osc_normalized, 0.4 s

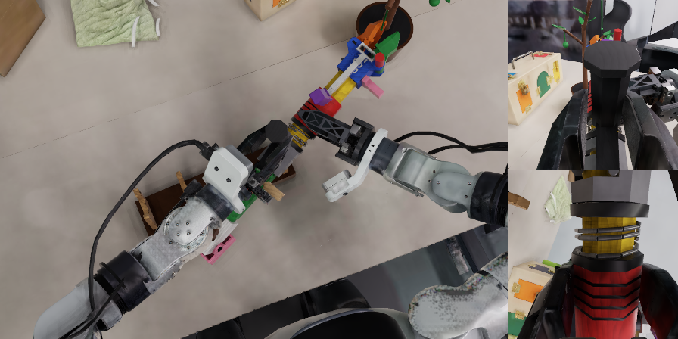R 335 -112 184, 76 64 -11, -12 31 94, 41. L 302 -52 242, 47 -88 4, -88 -47 1, 22. Camera 66 65 940, 28 -10 -96, -33 -94 0

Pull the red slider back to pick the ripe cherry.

[0.002, -0.006, 0.001, -0.003, -0.010, -0.010, -0.56, 0.001, 0.000, 0.001, 0.005, 0.015, 0.002, 1.00]
